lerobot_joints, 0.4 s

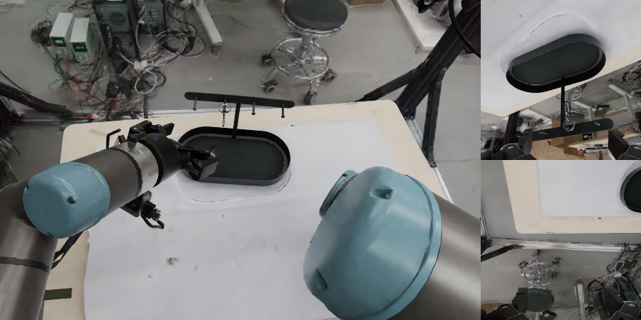R joints 45 -126 111 -96 -70 -42, 377 -495 412, 47 1 -88, -1 100 0, 87. L joints -8 -102 141 -163 -45 -44, 256 -20 234, 64 -50 -59, 63 78 2, 88. Camera -112 3 760, 50 -17 -85, -17 -98 9
{"right_j1.pos": 44.8, "right_j2.pos": -125.8, "right_j3.pos": 111.0, "right_j4.pos": -95.8, "right_j5.pos": -70.3, "right_j6.pos": -41.9, "right_grip.pos": 100, "left_j1.pos": -8.4, "left_j2.pos": -101.8, "left_j3.pos": 140.9, "left_j4.pos": -163.3, "left_j5.pos": -45.4, "left_j6.pos": -44.4, "left_grip.pos": 100}

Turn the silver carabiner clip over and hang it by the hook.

{"right_j1.pos": 44.8, "right_j2.pos": -125.8, "right_j3.pos": 111.0, "right_j4.pos": -95.8, "right_j5.pos": -70.3, "right_j6.pos": -41.9, "right_grip.pos": 100, "left_j1.pos": -7.9, "left_j2.pos": -74.8, "left_j3.pos": 135.8, "left_j4.pos": -183.2, "left_j5.pos": -28.3, "left_j6.pos": -53.8, "left_grip.pos": 100}
